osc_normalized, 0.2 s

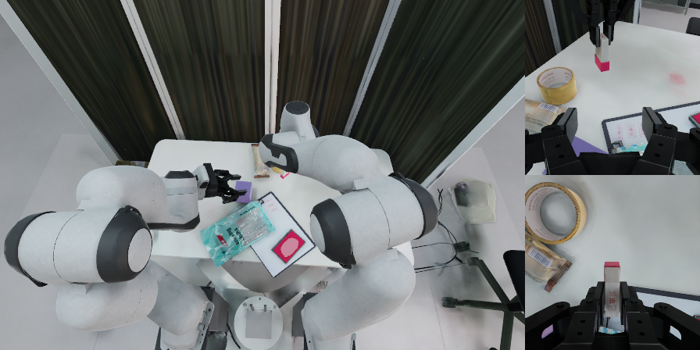R 504 -86 173, -1 3 -100, -67 -74 -1, 13. L 408 88 186, 36 -80 -47, -91 -42 3, 58. Camera -81 -30 1120, 50 3 -87, 6 -100 -1

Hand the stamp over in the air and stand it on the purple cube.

[-0.033, 0.101, 0.001, -0.001, -0.002, -0.221, 0.99, 0.035, -0.116, -0.033, -0.128, -0.061, 0.002, -0.36]
